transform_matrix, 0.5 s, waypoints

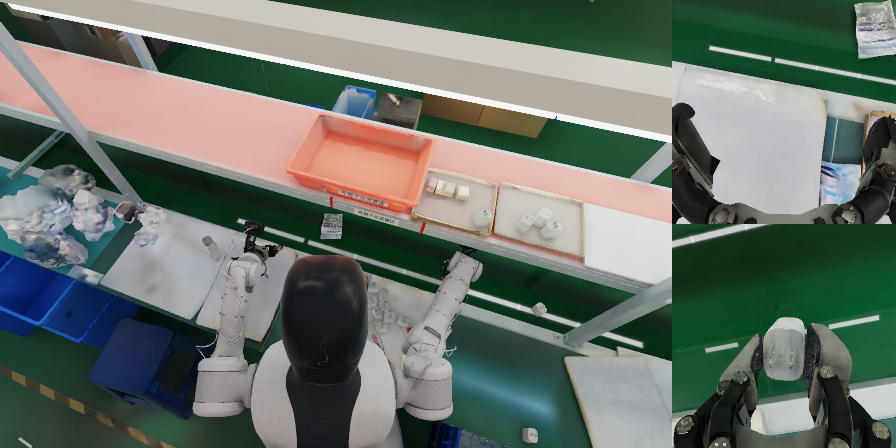R 500 -529 72, 39 -24 -89, -52 -85 0, 33. L 557 249 215, 80 -12 -58, -14 -99 1, 120. Camera -136 -43 1412, 54 1 -84, 0 -100 -2
right matrix: 0.759 -0.519 0.393 0.500 -0.459 -0.855 -0.242 -0.529 0.462 0.003 -0.887 0.072; gripper: 0.033
left matrix: 0.579 -0.138 0.803 0.557 -0.071 -0.990 -0.119 0.249 0.812 0.012 -0.583 0.215; gripper: 0.120

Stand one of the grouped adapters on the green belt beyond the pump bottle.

right matrix: 0.762 -0.518 0.388 0.500 -0.461 -0.855 -0.237 -0.543 0.455 0.002 -0.891 0.030; gripper: 0.000
